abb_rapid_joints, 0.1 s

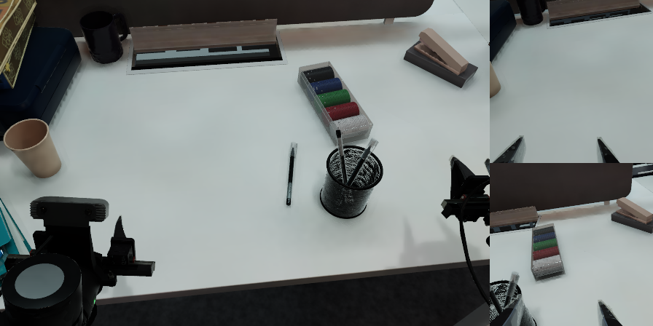R joints -6 17 14 -7 -6 7, 256 -308 185, 98 1 -19, -2 -99 -15, 50. L joints -42 39 13 6 -34 -5, 261 197 132, 94 -9 -32, -13 -99 -10, 47. Camera -31 35 605, 61 -8 -79, -12 -99 0
T_ROB_R: MoveAbsJ [-5.6,16.8,14.1,-7.0,-6.2,6.6], vmax, fine, tool0;
T_ROB_R: g_MoveTo 49.9;
T_ROB_L: MoveAbsJ [-41.6,39.3,12.8,6.3,-33.8,-5.5], vmax, fine, tool0;
T_ROB_L: g_MoveTo 46.8;

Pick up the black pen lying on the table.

T_ROB_R: MoveAbsJ [-6.6,19.4,17.5,-9.1,-9.5,8.3], vmax, fine, tool0;
T_ROB_R: g_MoveTo 35.9;
T_ROB_L: MoveAbsJ [-45.7,46.8,16.9,8.2,-36.3,-8.4], vmax, fine, tool0;
T_ROB_L: g_MoveTo 31.9;
